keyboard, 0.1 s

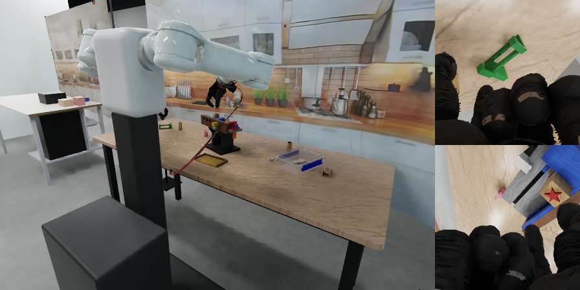R -13 245 1287, 2 100 -2, 55 -3 -84, 29, tips -9 -129 194, -12 -170 193, 6 -121 123, 17 -127 123, 27 -118 106. L -364 380 1586, 19 97 14, 1 -14 99, 42, tips -13 111 198, -17 166 202, 3 115 136, 20 117 137, 34 114 113. Camera 485, 0 34 94, 100 0 0

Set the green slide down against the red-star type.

R> z3 L> a7 f3 w10 k1 q2 l1 x1
